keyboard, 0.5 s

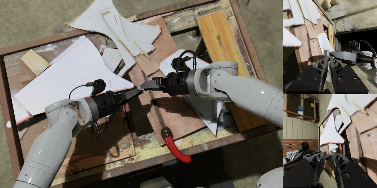R 13 956 220, -85 53 6, 53 85 7, 17. L -6 961 205, 83 39 39, 40 -91 5, 2. Camera 1100, 0 98 21, 100 0 0

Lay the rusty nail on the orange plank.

R> a7 f5 w1 x17 L> x2
